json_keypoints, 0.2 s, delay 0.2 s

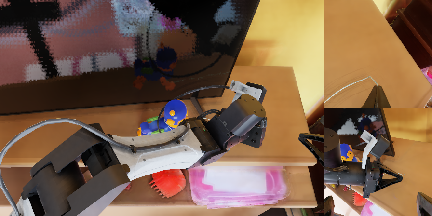R 244 -312 216, 64 65 -41, 57 -76 -32, 85. L 338 -258 69, 50 -68 -53, -53 -73 44, 0. Camera 8 3 721, 48 -4 -87, -2 -100 4
{"right": {"points": [167.4, -389.9, 265.8, 214.4, -272.3, 232.7, 273.7, -351.9, 199.5]}, "left": {"points": [278.7, -175.8, 133.6, 333.0, -265.1, 73.9, 343.6, -250.5, 65.0]}}

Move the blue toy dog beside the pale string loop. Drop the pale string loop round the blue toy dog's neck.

{"right": {"points": [167.4, -389.9, 265.8, 214.3, -272.1, 232.8, 273.8, -351.9, 199.5]}, "left": {"points": [270.9, -175.8, 108.6, 320.4, -261.2, 39.6, 331.7, -246.4, 32.4]}}
